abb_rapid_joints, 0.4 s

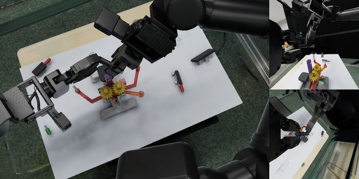R joints -122 -39 98 -101 -150 60 -35, 431 -18 289, 25 40 -88, 70 -70 -12, 18. L joints -77 65 -79 -107 -19 -35 -5, 454 24 295, 24 -95 -20, 8 23 -97, 32. Camera 131 40 1046, 25 -12 -96, -39 -92 1
T_ROB_R: MoveAbsJ [-122.2,-39.3,98.4,-101.1,-149.6,60.1,-35.4], vmax, fine, tool0;
T_ROB_R: g_MoveTo 17.9;
T_ROB_L: MoveAbsJ [-77.3,64.6,-78.5,-107.1,-19.2,-35.1,-4.9], vmax, fine, tool0;
T_ROB_L: g_MoveTo 32.2;

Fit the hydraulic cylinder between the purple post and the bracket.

T_ROB_R: g_MoveTo 0.0;
T_ROB_L: MoveAbsJ [-77.3,63.2,-78.8,-107.0,-19.3,-34.1,-5.9], vmax, fine, tool0;
T_ROB_L: g_MoveTo 0.0;
